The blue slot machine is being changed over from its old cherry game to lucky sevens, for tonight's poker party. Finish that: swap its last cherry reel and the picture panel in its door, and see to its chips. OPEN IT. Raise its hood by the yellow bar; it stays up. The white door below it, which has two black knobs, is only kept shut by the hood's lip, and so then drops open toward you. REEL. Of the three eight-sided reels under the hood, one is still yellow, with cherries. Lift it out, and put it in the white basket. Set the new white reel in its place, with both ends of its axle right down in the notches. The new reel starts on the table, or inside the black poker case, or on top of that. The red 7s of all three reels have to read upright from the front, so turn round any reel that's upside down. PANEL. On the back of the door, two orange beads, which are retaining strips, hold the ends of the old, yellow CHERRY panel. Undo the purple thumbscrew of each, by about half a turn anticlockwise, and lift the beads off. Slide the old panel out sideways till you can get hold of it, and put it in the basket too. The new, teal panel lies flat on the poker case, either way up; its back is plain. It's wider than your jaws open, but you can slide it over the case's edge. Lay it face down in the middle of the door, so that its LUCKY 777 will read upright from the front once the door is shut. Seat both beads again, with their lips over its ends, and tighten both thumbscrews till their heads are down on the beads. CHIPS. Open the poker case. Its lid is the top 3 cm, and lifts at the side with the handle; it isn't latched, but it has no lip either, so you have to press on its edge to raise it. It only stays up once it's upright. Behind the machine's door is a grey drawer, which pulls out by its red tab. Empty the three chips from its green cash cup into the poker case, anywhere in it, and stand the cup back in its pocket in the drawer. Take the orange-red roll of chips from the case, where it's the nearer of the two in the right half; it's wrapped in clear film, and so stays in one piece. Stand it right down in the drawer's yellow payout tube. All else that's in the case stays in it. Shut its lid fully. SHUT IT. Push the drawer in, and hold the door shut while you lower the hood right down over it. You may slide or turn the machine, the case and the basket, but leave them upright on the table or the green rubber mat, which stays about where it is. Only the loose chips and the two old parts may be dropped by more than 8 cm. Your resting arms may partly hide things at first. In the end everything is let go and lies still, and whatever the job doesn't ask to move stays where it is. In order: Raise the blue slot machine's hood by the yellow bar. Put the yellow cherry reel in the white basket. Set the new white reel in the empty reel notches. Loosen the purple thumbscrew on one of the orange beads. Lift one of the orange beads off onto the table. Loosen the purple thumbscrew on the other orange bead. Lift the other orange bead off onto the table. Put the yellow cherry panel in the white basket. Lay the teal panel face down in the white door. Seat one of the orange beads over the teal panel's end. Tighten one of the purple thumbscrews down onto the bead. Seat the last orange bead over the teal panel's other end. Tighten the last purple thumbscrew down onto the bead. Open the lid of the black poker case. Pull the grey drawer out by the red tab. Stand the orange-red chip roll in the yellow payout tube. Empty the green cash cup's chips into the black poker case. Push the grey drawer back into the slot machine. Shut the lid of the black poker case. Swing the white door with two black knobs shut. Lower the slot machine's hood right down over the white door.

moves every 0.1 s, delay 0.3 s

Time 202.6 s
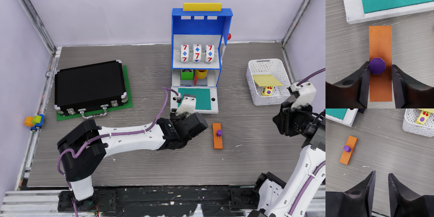C561 R585681343477558578596500528019 L512719355512566574598502482032

L493495559500494500490
L497507548
L500511541
L502509533499502499490
L504505528
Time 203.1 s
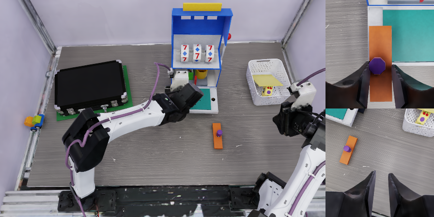C561 R585681343477558578596500528019 L508712377502564577600500497032

L505499518501502497490
L507495512502503497490
L507493508502503497490
L506493507502502496490
L506494506502502496490
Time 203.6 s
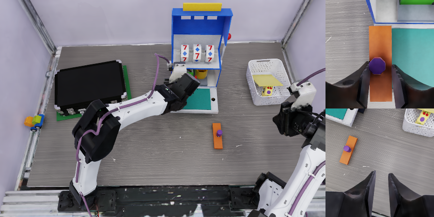C561 R585681343477558578596500528019 L506717386499566575600503499032

L506494506502502496490
L505494505502502497490
L503495504
L501496503
L500497501
